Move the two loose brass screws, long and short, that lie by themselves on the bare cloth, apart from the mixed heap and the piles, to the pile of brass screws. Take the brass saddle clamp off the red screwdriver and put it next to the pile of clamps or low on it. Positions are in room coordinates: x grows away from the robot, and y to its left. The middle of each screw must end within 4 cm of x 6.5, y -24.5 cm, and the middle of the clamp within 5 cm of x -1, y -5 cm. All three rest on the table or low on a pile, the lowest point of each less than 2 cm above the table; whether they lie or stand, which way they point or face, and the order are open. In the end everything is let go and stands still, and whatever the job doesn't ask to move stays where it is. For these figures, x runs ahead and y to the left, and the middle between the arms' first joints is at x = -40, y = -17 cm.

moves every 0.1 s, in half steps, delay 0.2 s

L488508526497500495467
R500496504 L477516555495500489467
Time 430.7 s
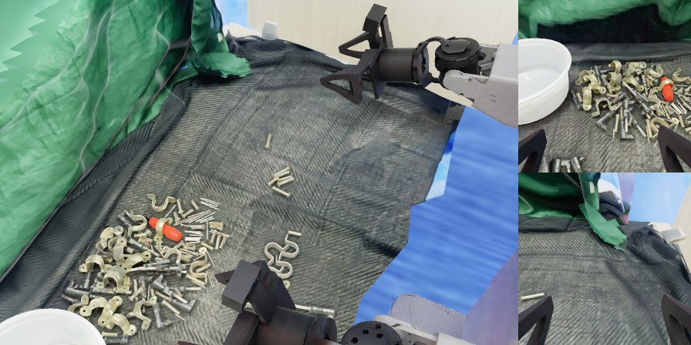C551 R534641429416534543544497590089e675632354 L483641312416535540543500590089e628631250

R500494504 L472508559497500493480
R499494503 L468502559497500495500
R499494503 L468514559495500489500e442524536
R500494504 L465520567494500487500e434524539
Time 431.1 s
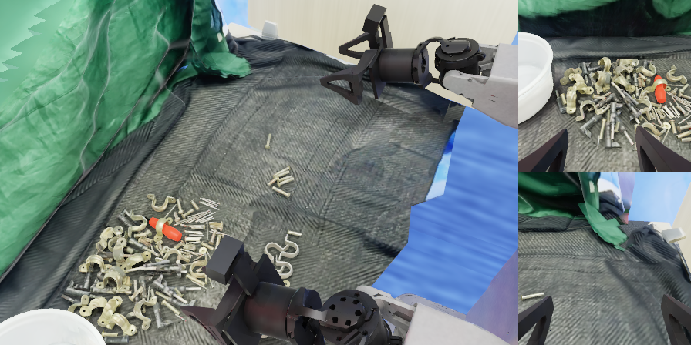C551 R534642429416534543544497590089e675632354 L479644321418541539543500590054e622635255

R499496503 L474502549
L474502543497500495500
L475518551495500489500
L468518570494502487500
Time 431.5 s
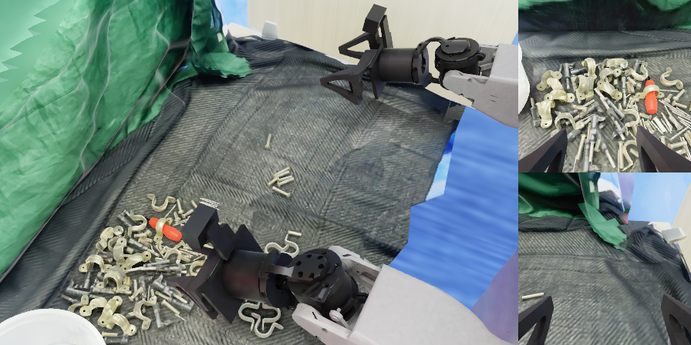C551 R534642429416534543544497590089e675632354 L474648331421549538543500590055e612638262

L475498551e450510525
L472500544498500496500e450508521
L473516550494500492500
L468520559492500488500
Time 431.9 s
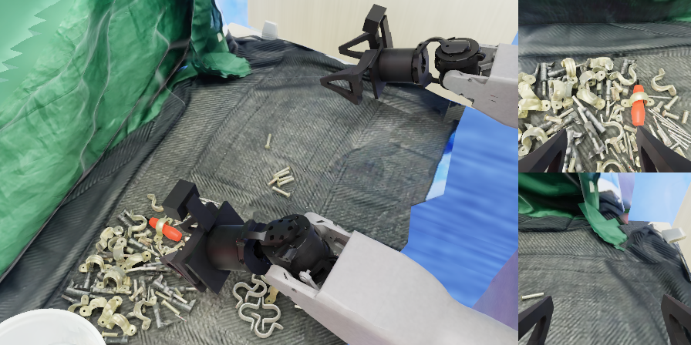C551 R534642429416534543544497590089e675632354 L470651341425555536543499590055e604640271

L477500555499502494500
L480496542501500497500e459502517
L483506534498500496500e460502505
L483510530
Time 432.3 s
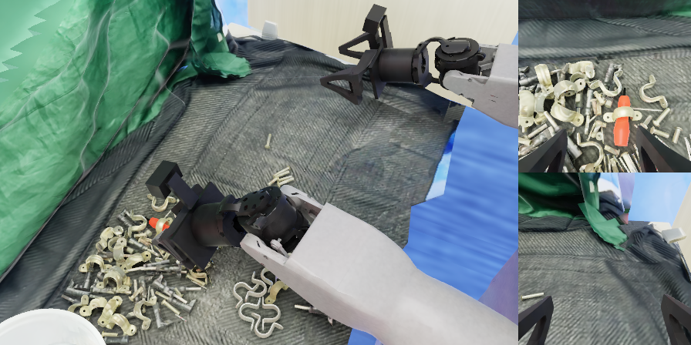C551 R534642429416534543544497590089e675632354 L465654351429561535543499590055e596641278

L482502524
L488500521498500501500
L492502521e472500497
L494500520499500498500e470500492
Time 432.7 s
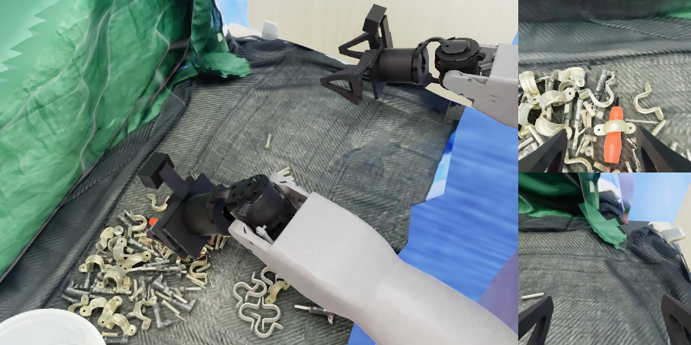C551 R534642429416534543544497590089e675632354 L463656355430563534543499590055e590641279

L491498518
L484498508
L490500511
L494500507e479500488
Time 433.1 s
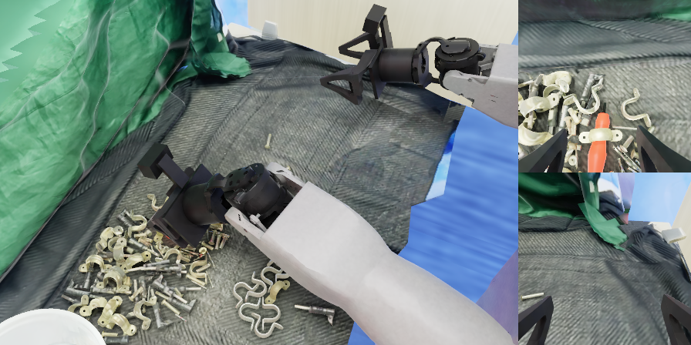C551 R534642429416534543544497590089e675632354 L462657360431564534543499590055e587641279

L495498504e480500485
L495496503
L495496498
L497496499
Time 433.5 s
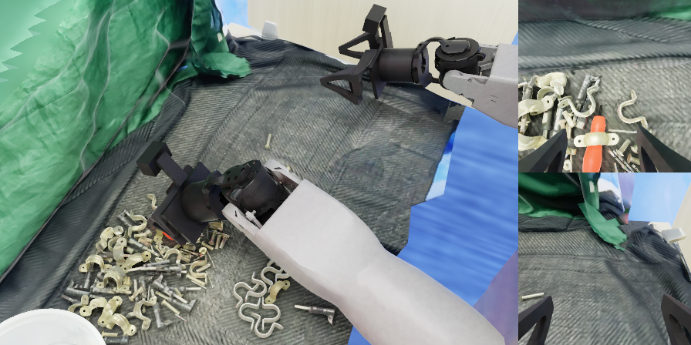C551 R534641429416534543544497590089e675632354 L462658361432565534543499590055e584641278

L497496499
L497496499
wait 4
L496512500499500498495
L493522499499500498495
L492530497500498500491
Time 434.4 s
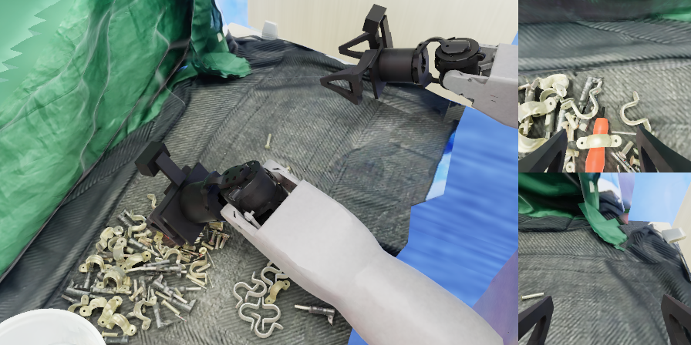C551 R534641429416534543544497590089e675632354 L461658361431564534543499590054e584641278

L497534497500498500491
L501532497499500498491e487500477
L501530497499500498492e483500473
L500524496497500499495
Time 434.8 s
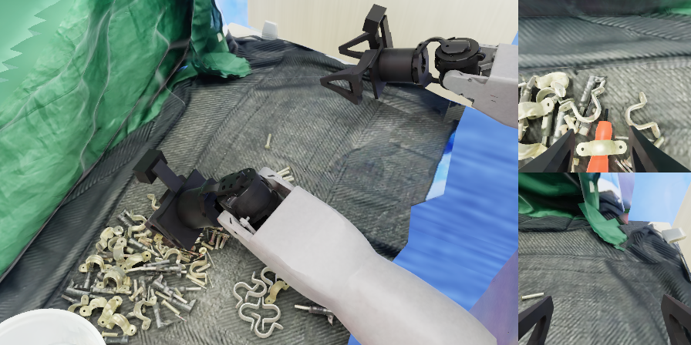C551 R534641429416534543544497590089e675632354 L460662360430564533542499591041e583641277

L498514496
L499504503500500500491
L501502502502500499495
L501502502502500499491
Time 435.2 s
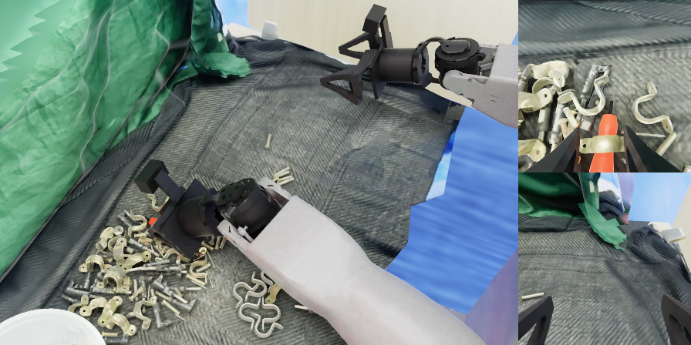C551 R534641429416534543544497590089e675632354 L459666359431565532542500591033e581641274

L503502501500500500491
L503504503500500500491
L503504501500500500491
L501502502500500500495
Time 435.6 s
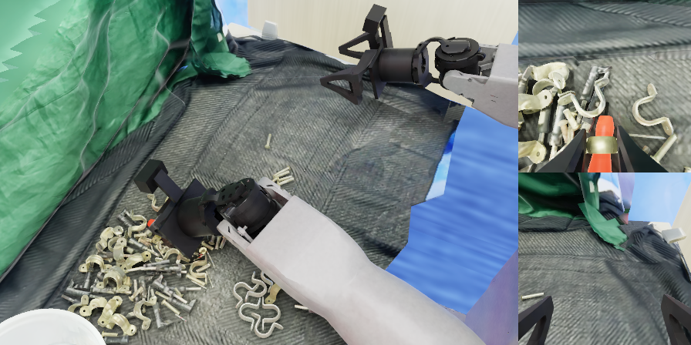C551 R534641429416534543544497590089e675632354 L459666359430564532542500591024e581641274

L501502502500502500495
L501492502500502500495
L503484501500500500505
L500466500
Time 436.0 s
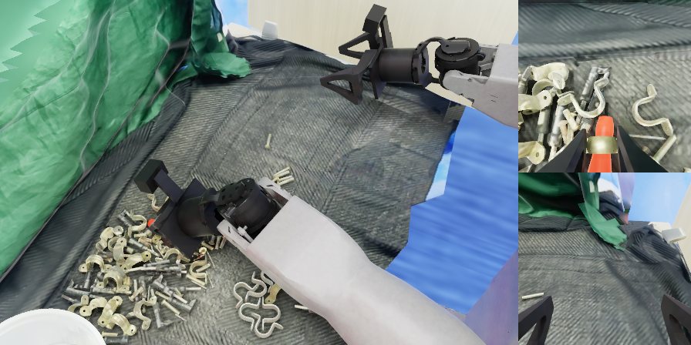C551 R534641429416534543544497590089e675632354 L459666360430564532542500591024e581641274

L499454498e485498492
L498450501e482498491
L496454500
L494472496
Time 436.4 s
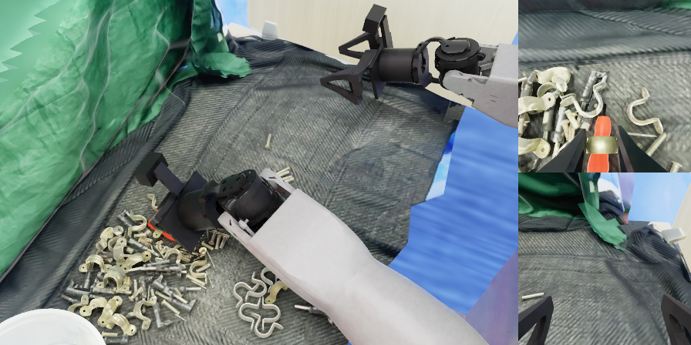C551 R534641429416534543544497590089e675632354 L460661360431565532542499591024e581641274

L497488499
hold
hold
hold
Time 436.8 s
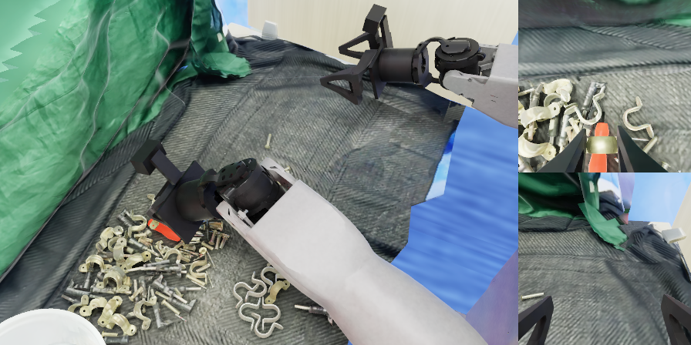C551 R534641429416534543544497590089e675632354 L460657360431564533542500591024e580641273

R500500500500500500490 L526494484500504500500
R500500500500500500490 L552492469500508500500
L558496464499510498500
R500500500500500500491 L562508462498510496500e526496422
R500500500500500500491 L565504463500510500500e524492414
L560496459499510503500
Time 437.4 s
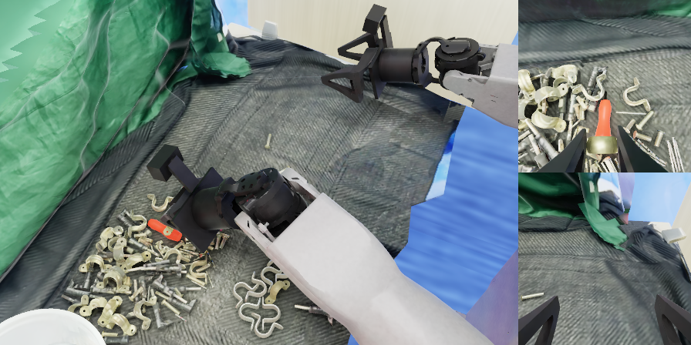C551 R534641429416534543544497590077e675632354 L468655355433564536546499589024e584641265

R500500500500500500491 L562502458498510501500
R500500500500500500491 L566506463497510499500
Re507498510 L565504463500510500500e521478413
R500500500500500500491e507498510 L565506465500510500500e516472407
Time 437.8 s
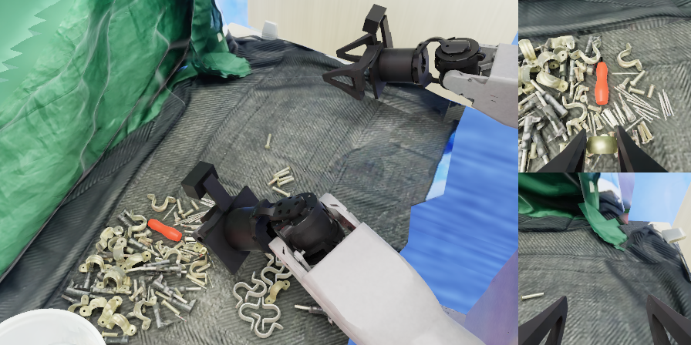C551 R534641429416534543544497590063e675632354 L480654348435565540552500585024e589639250

R501500502500500500491 L564508457498512501500
L560508459498510501500
R500500500500500500491 L566514463498510501500
R499500498500500500491 L566516463500510500500e519460416
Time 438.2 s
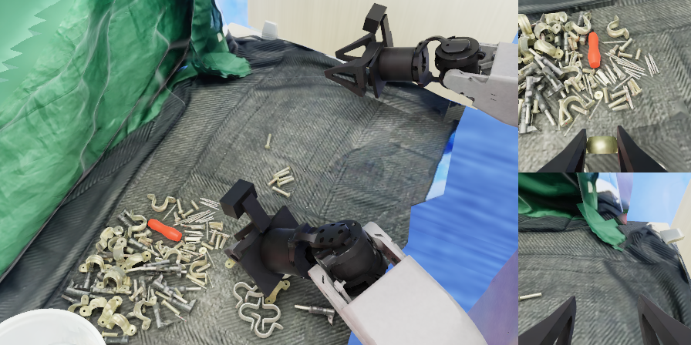C551 R534641429416534543544496590051e675632355 L493655342438565545558500581024e594634233

R499500498500500500495 L561516465500510500500e510458418
L537512474497508499500
L525516482
L522518490
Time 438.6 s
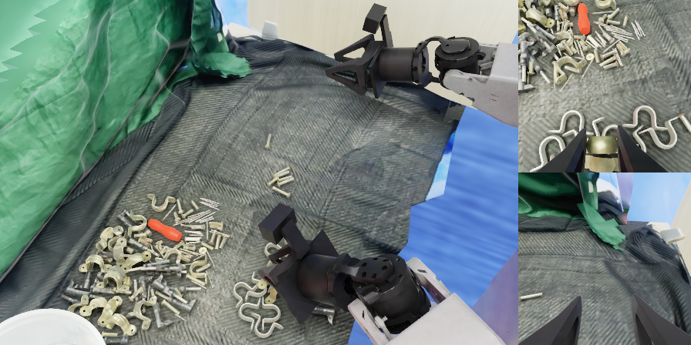C551 R534641429416534543544496590041e675632355 L504658335441565548563500578024e598628219

L526522490501504502500e502482471
L526524490e497480470
L517516490
L511514490
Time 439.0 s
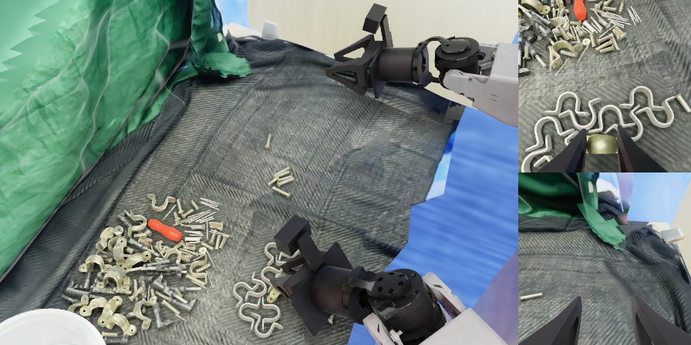C551 R534641429416534543544496590041e675632355 L508661333441564550564500576024e599625215

L512512492
L515514493
L509512496500502500500
L505512497e491494491
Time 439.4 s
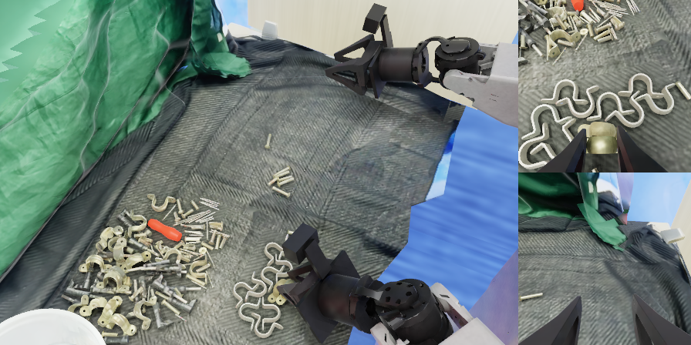C551 R534641429416534543544496590041e675632355 L510663331442564550565500576024e599623212

L501512497
L502508499
hold
hold
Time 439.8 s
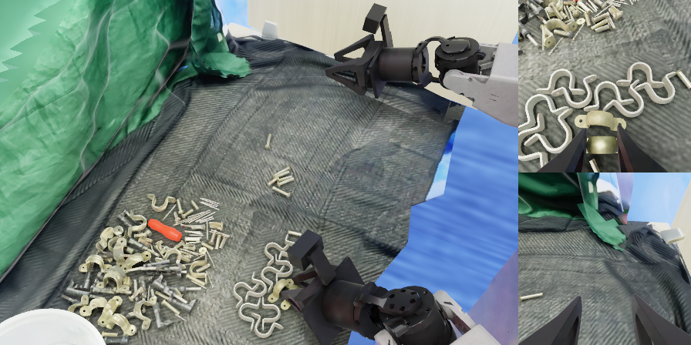C551 R534641429416534543544496590041e675632355 L512665331442564550565500576024e599622210

hold
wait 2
L500500500500500500514
L500500500500500500512
L500502500500500500508
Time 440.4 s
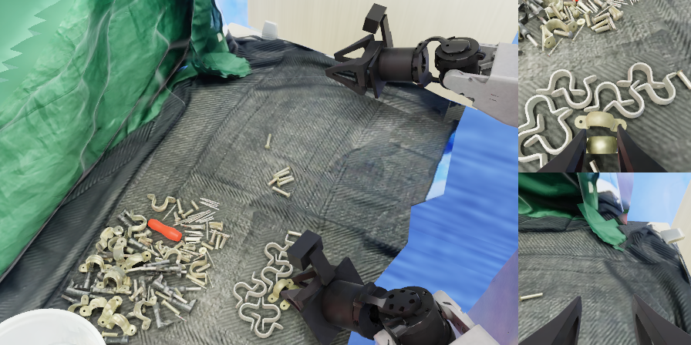C551 R534641429416534543544496590041e675632355 L512665331442564550565500576026e599622210

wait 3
L500490500
L500482500
L493462490500500500515
L489442481500500500515
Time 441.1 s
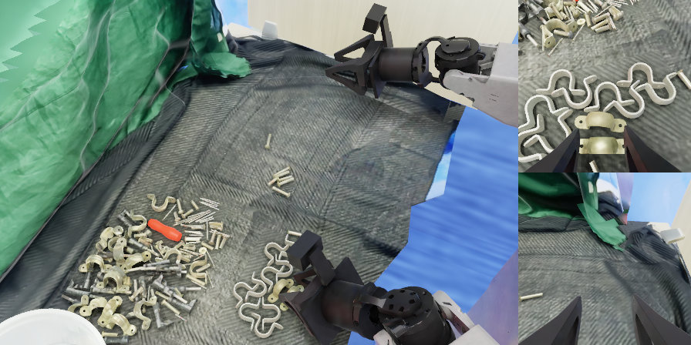C551 R534641429416534543544496590041e675632355 L512665331442564550565500576035e599622210

L474438457498500501509
L469448442
L471462437
L477474445
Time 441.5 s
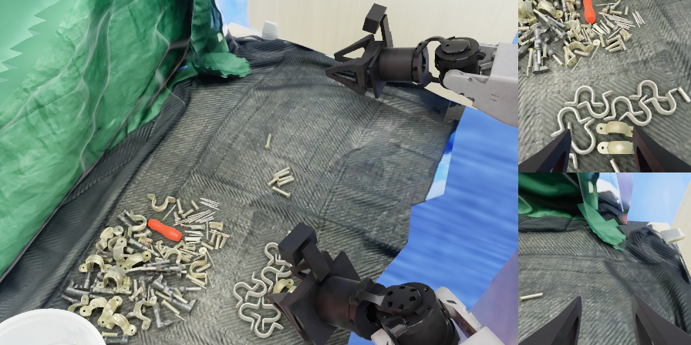C551 R534641429416534543544496590041e675632355 L507654326442564550565500576049e597619206

L485482458e479460455
L495492476e480470467
L493488479
L487484477
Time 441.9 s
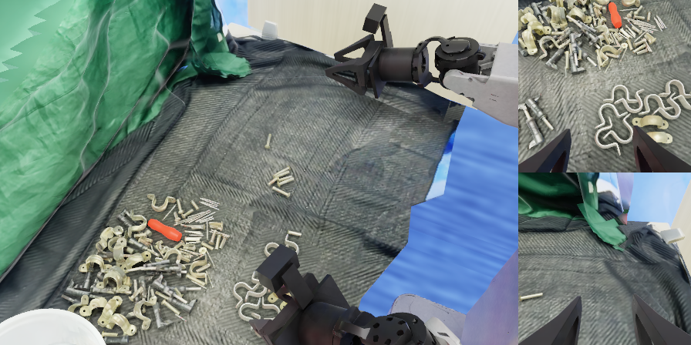C551 R534641429416534543544496590041e675632355 L503649316443565550566500575049e594612198

L490486478
L494490483
L497492488
L496492491e485480483
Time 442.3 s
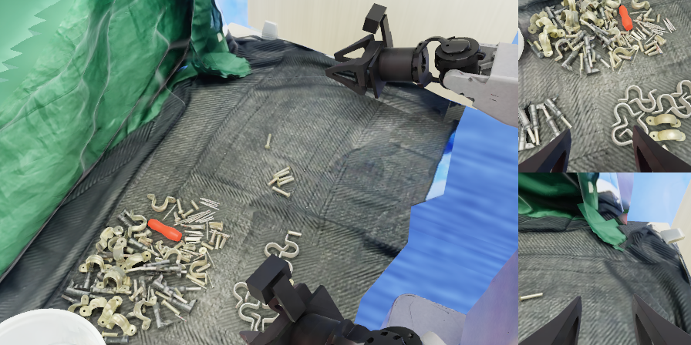C551 R534641429416534543544496590041e675632355 L500647311442565549565501576049e591608194

L495490489e482478480
L493490485
L494490487
L499496494
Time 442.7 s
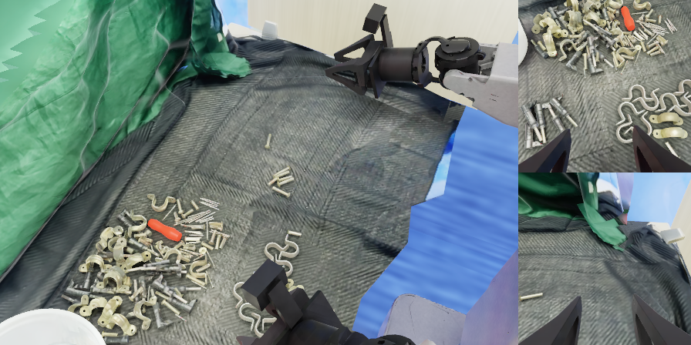C551 R534641429416534543544496590041e675632355 L499646309443565550566500575049e589605191

hold
hold
hold
hold
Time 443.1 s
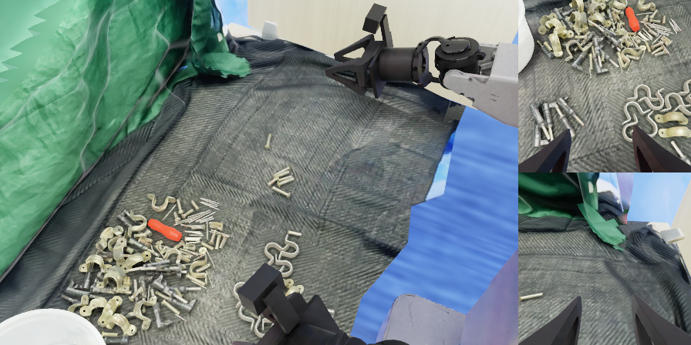C551 R534641429416534543544496590041e675632355 L498645308442565549565501576049e589604190

R497500497e499500503
R486496489497498503500e495502509
R471492476495498504500e490506516
R456486467494496505500e482510524
R442480456493494508500e474514534
R434480449491494509500e471516542
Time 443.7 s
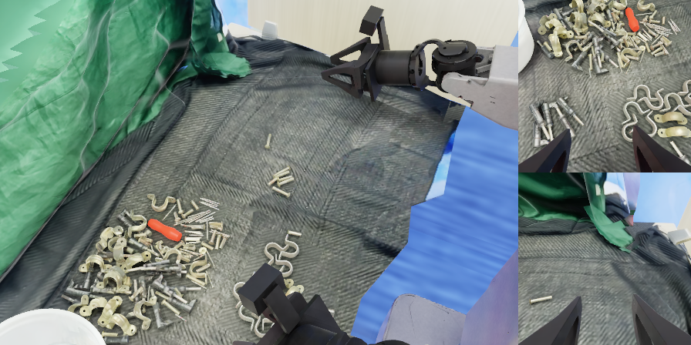C551 R530640425415534541544500590041e674633357 L498645308442565550565500576049e589604190

R431482437490492507500e468516550
R431484428489490505500e464516554
R435486422489490501500e462514560
R439492416490490498500e459512563
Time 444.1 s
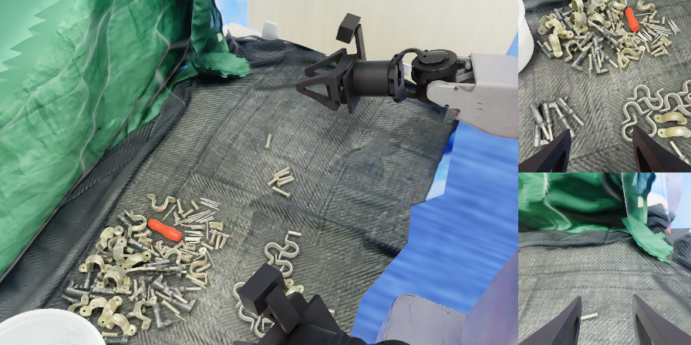C551 R518637412412532535539509591041e669635365 L498645308442565550565500576049e589604190

R444496409492488497500e458510566
R453504409492488493500e457508569
R468514411495488489500e458504570
R478520415498486486500e459500572
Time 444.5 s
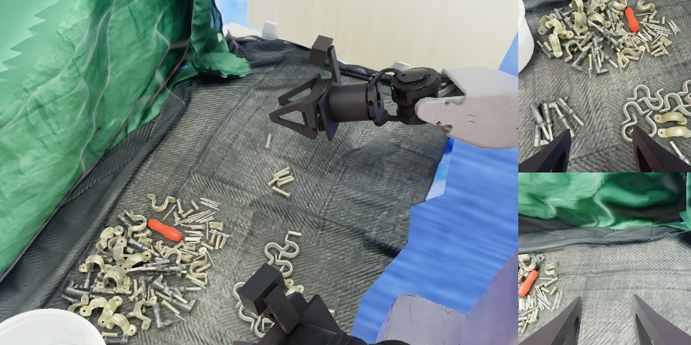C551 R507637392411537525533517593041e662637376 L498645308442565550565500576049e589604190

R490530421499488483500e460498571
R498536430502488481500e461494569
R507540439505488482500e464492565
R517544452509490481500e468490563
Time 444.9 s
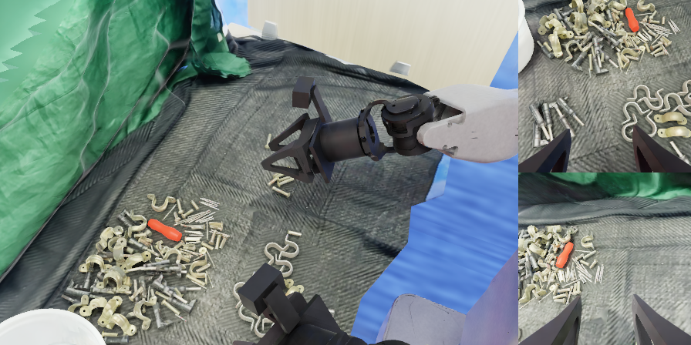C551 R504643372414548515527517595041e655637389 L498645308442565550565500576049e589604190

R523546463510492480500e471488560
R525544473510492480500e472488555
R525540482509494482500e476486549
R524536491511494486500e480488542
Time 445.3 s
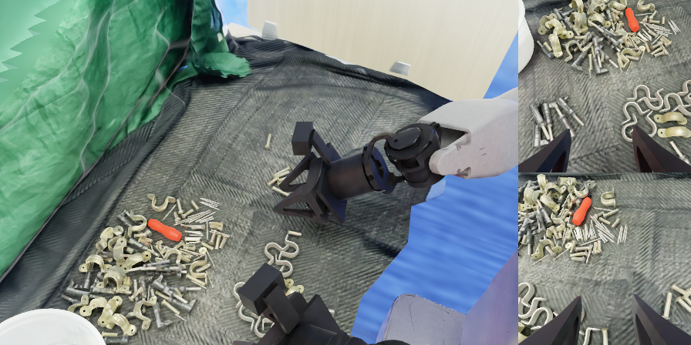C551 R510653361421561512522509597041e649636401 L498645308442565550565500576049e589604190

R520532495509494487500e485488534
R514524502507498490500e488492526
R506512504e492494515
R500502504e497498508
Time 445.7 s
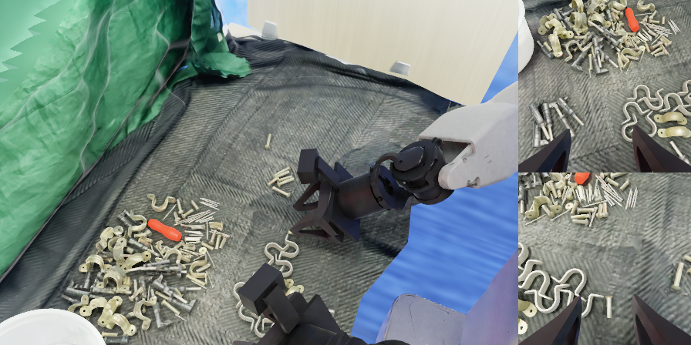C551 R515660357428568512518502598041e646634408 L498645308442565550565500576049e589604190

hold
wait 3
R495512503502500499495
R493524499502500499495
R495528498500500500491e520514458
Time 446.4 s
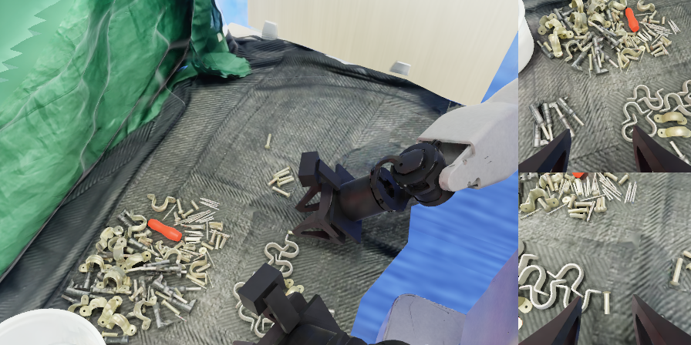C551 R516662358429569513518500598040e645633409 L498645308442565550565500576049e589604190

R497526495498500501491e530516446
R508530490497502497491
R514536478496498495491
R505522491499498498491e524510458
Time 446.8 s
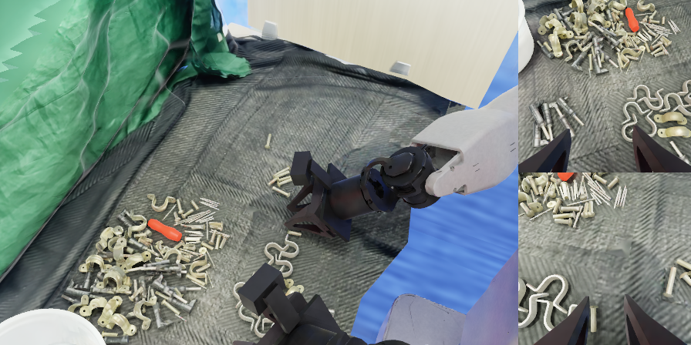C551 R514665360428568515520499598027e647635404 L498645308442565550565500576049e589604190

R501512497500500500495e527512450
R507512492
R511516477
R505508491497498499495e513504476
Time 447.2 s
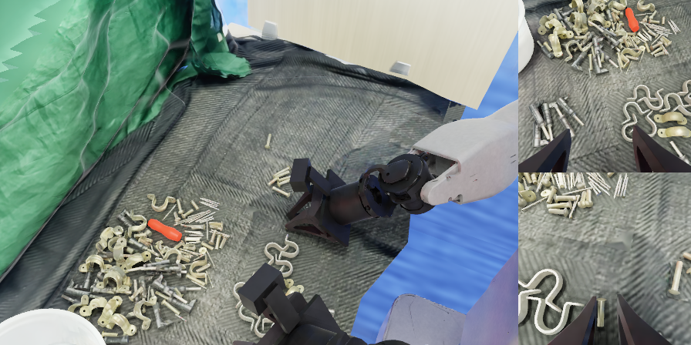C551 R514668360428568516520498598017e650636398 L498645308442565550565500576049e589604190

R501504497498500501495e511504477
R505506496500500500493
R506506489499498498495
R504502494499500498495
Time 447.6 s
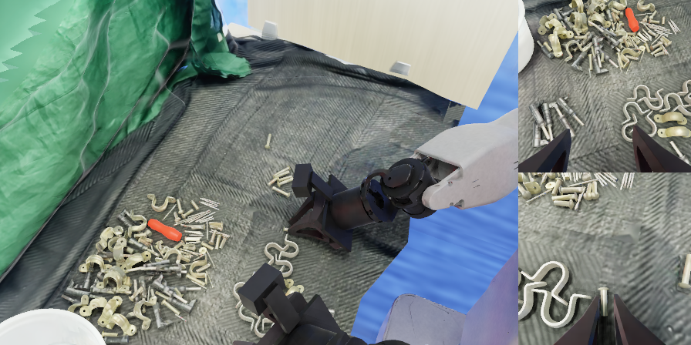C551 R514670359428568515519499598010e652637395 L498645308442565550565500576049e589604190

R501502497499500498495
R503502497499500498495
R501502497500500500495
R502502499500500500506
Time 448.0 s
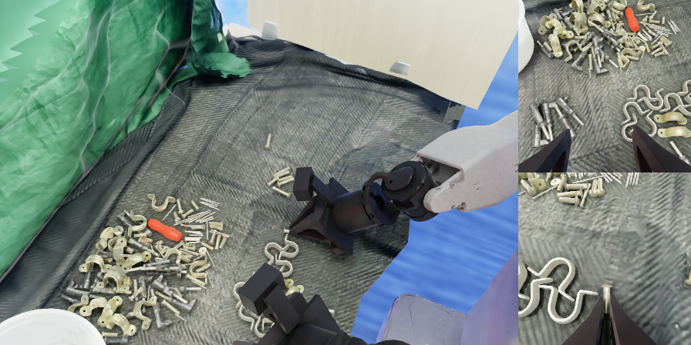C551 R515670358429568514519499598005e652637395 L498645308442565550565500576049e589604190

R501494502
R501486502
R502470499e511504471
R498454501e511506462
R497466495
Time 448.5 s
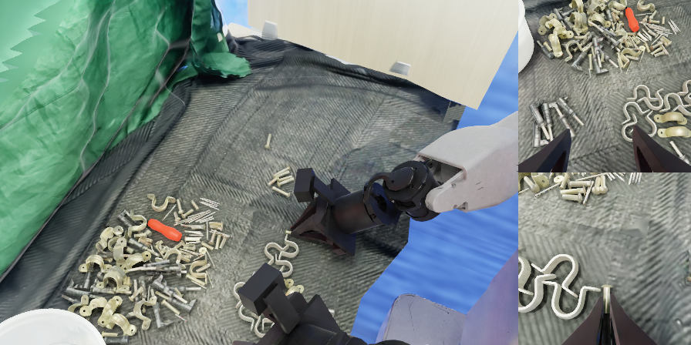C551 R515669358429569514518499598005e653637394 L498645308442565550565500576049e589604190

R498486490
hold
hold
hold
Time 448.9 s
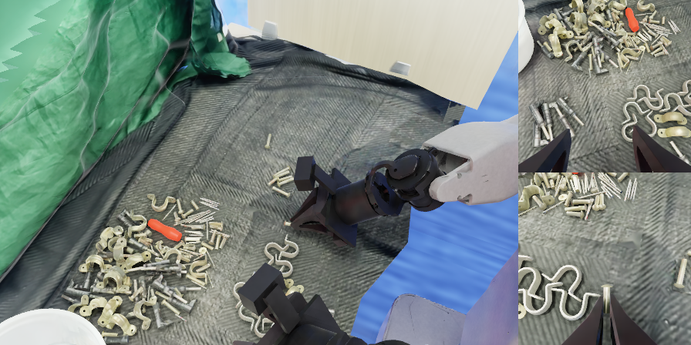C551 R515664358429569514519500598005e654638389 L498645308442565550565500576049e589604190

R501494530500506500500
R504486560500512500500
R505488553501512502500
R507496552501512502500e520500482
R506504550498510501500e521500475
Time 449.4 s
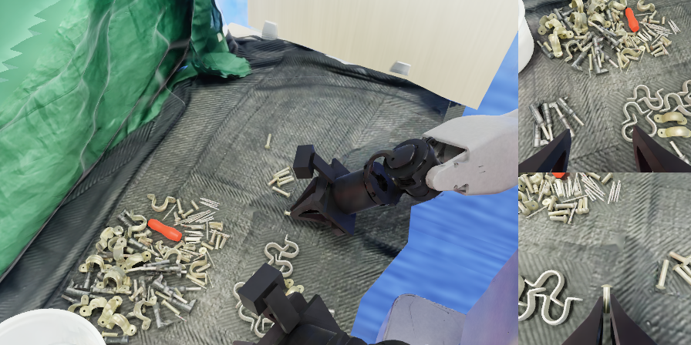C551 R515662364429569517524500597005e655637390 L498645308442565550565500576049e589604190

R508508551499512498500
R505512535499508498500
R504516527500506500500
R503516525e508500485
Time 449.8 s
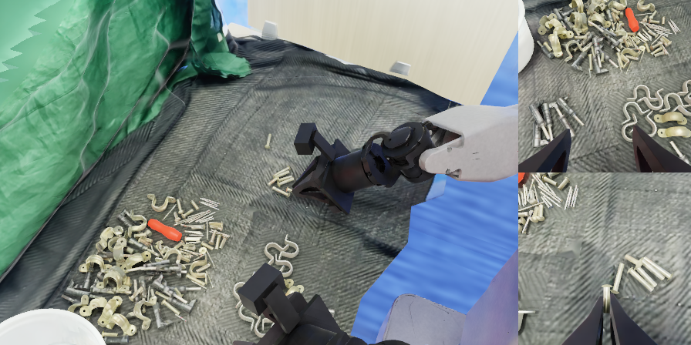C551 R516663374431569522531500595005e658637387 L498645308442565550565500576049e589604190

R502516519500504500500e510502480
R505516515
R503512505
R501508511498504501500
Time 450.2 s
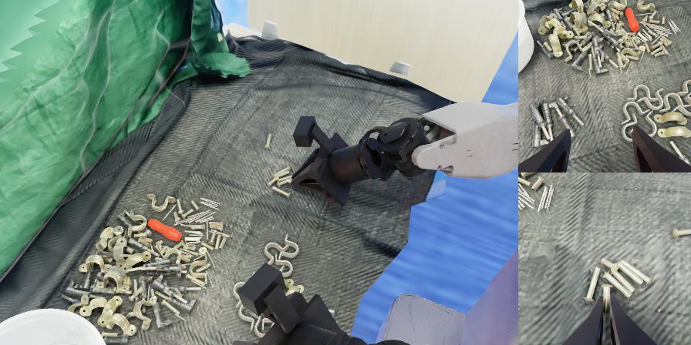C551 R516666380432568525534499594005e660637386 L498645308442565550565500576049e589604190

R500506509e504502480
R501510506e504502480
R501512497
R502508495
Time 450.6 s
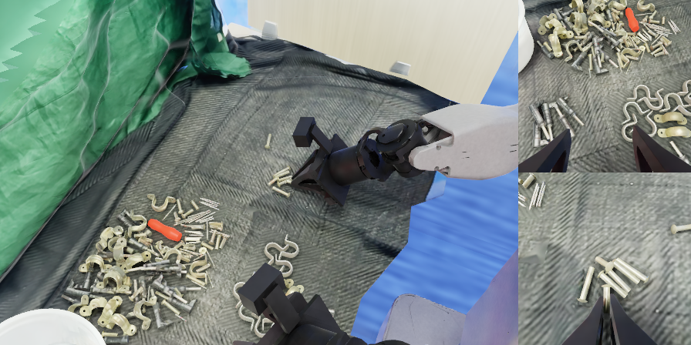C551 R516668382432568526535500593005e660637385 L498645308442565550565500576049e589604190

hold
hold
hold
R499500498500500500514
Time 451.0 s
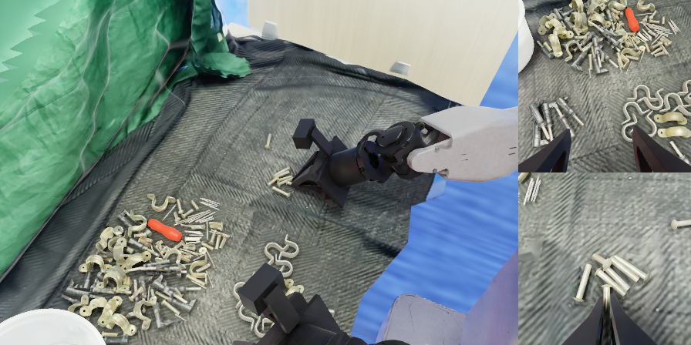C551 R517669382432569526536500593005e660637384 L498645308442565550565500576049e589604190

R499500498500500500510
R499498498500500500505
hold
hold
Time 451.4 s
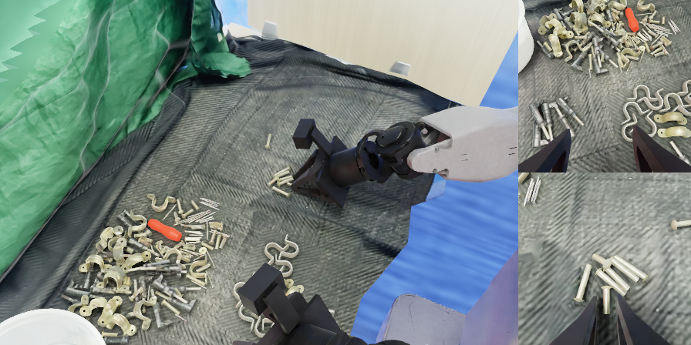C551 R517669382432569526536500593016e660637384 L498645308442565550565500576049e589604190

hold
R500492500
R500482500
R500448500500500500526
R498420501500500500526
R496440502499500503515
